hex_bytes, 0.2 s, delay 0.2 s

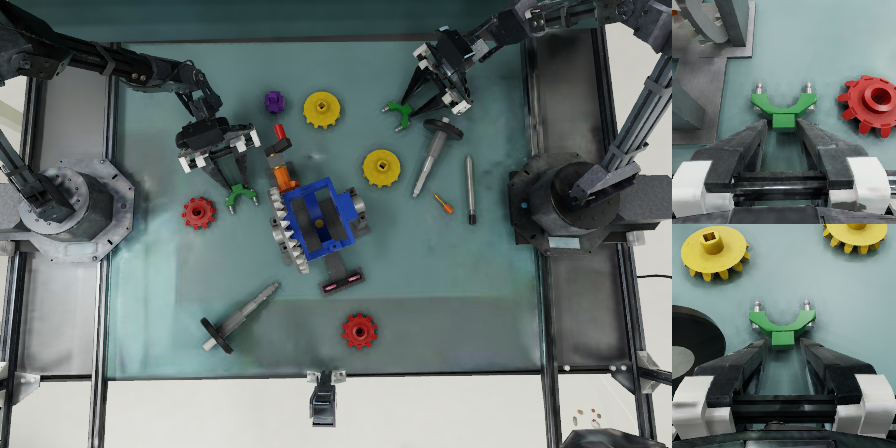R 172 783 382, -69 58 -43, -53 1 85, 32. L -187 784 211, 31 59 -75, -93 2 -37, 27. Camera 797, 2 99 16, 100 -2 0

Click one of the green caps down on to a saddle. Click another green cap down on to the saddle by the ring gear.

7FF7FA7FD8008008007AC8087FF7FD8008008008B2
